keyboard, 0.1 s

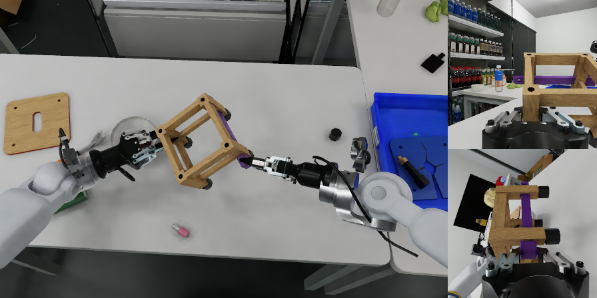R 50 726 339, -87 34 37, 43 88 21, 28. L -124 765 427, 90 2 43, 43 1 -90, 24. Camera 896, 0 89 45, 100 0 0

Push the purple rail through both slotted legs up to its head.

R> r1 z14 L> a1 w1 x24
